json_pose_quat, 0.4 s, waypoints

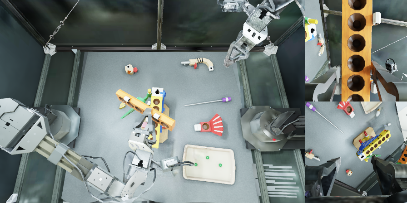R 150 -201 357, -24 37 -90, -72 55 42, 59. L -16 40 308, 94 -30 -15, 19 10 98, 46. Camera -146 29 828, 32 1 -95, 1 -100 0
{"right": {"position": [0.150, -0.201, 0.357], "rotation": [0.031, 0.417, -0.880, -0.225], "gripper": 0.059}, "left": {"position": [-0.016, 0.040, 0.308], "rotation": [0.556, 0.575, 0.493, 0.343], "gripper": 0.046}}

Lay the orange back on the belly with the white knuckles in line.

{"right": {"position": [0.135, -0.149, 0.362], "rotation": [0.101, 0.452, -0.836, -0.294], "gripper": 0.060}, "left": {"position": [-0.018, 0.023, 0.322], "rotation": [0.625, 0.554, 0.403, 0.375], "gripper": 0.001}}
